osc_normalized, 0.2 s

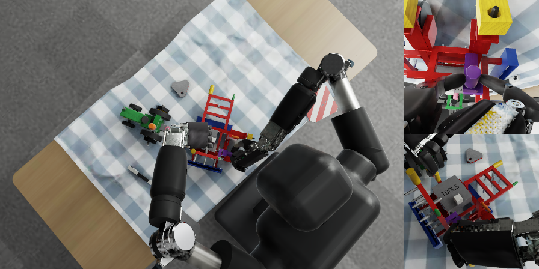R 246 15 113, 54 36 -76, -58 81 -3, 14, tips 18 31 143, 0 72 137, -2 40 81, -17 39 79, -33 39 78. L 350 78 201, -11 12 -99, -80 -60 1, 25, tips 5 29 145, 20 78 136, 14 40 79, 28 40 75, 44 41 72. Camera 292 112 1104, 7 -7 -99, -70 -72 0

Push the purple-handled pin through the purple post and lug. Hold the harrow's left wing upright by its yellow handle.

[0.000, 0.000, 0.000, 0.000, 0.000, 0.000, 1.00, 0.000, 0.000, 0.000, 0.000, 0.000, 0.000, 0.000, 0.000, 0.000, 0.000, 0.000, 0.000, 0.000, 0.000, 0.000, 0.043, 0.026, -0.008, -0.098, -0.036, 0.192, 0.35, 0.000, 0.000, 0.000, 0.000, 0.000, 0.000, 0.000, 0.000, 0.000, 0.000, 0.000, 0.000, 0.000, 0.000, 0.000]
